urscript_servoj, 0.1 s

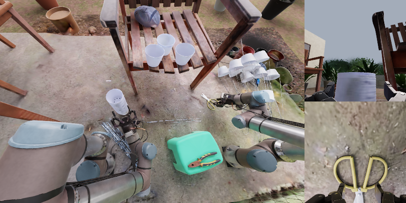R joints -72 -92 -144 -14 98 -19, 431 -448 52, 29 23 -93, -63 77 0, 55. L joints -7 -80 136 -20 -34 -29, 336 326 263, 88 35 31, 38 -93 -2, 88. Camera 136 154 844, 38 -4 -93, -5 -100 3
servoj([-1.2534, -1.6075, -2.5091, -0.2458, 1.7022, -0.3332]) # right
rq_move(94) # right
servoj([-0.1243, -1.3914, 2.3663, -0.3567, -0.5960, -0.5022]) # left
rq_move(0) # left

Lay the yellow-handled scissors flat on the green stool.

servoj([-1.2489, -1.6605, -2.5283, -0.1759, 1.7010, -0.3283]) # right
rq_move(95) # right
